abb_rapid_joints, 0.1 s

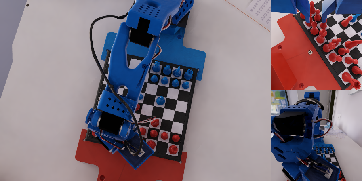R joints 8 49 -34 76 -24, 268 -41 50, -1 1 -100, -80 60 2, 13. Camera 329 11 701, -23 -5 -97, -20 98 0
MoveAbsJ [8.5,48.8,-34.1,76.2,-24.0], vmax, fine, tool0;
g_MoveTo 13.2;

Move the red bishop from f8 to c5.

MoveAbsJ [8.9,47.5,-31.9,74.5,-23.0], vmax, fine, tool0;
g_MoveTo 12.6;
